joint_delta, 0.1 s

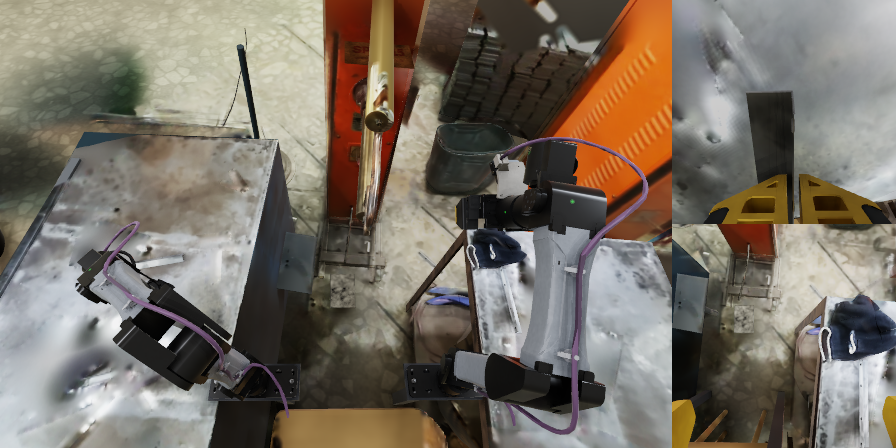R joints -12 78 98 -83 -7 -11, 281 -269 315, 48 3 -88, 3 -100 -1, 93. L joints 56 90 62 -63 0 -11, 146 446 90, -1 -1 -100, 92 -40 0, 2. Camera -81 46 921, 49 -1 -87, 0 -100 1

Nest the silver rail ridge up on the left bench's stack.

R520474462525513489493 L481495495495500462498
